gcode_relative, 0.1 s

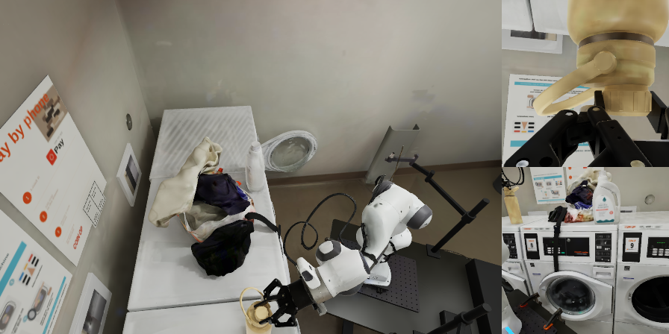R 444 587 279, 73 53 -44, -60 80 -2, 42. Camera 394 829 1170, 22 -66 -72, -95 -32 0

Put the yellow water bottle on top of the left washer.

G91 G1 X0.0 Y0.0 Z0.0 A0.0 B0.0 C0.0 S3.0
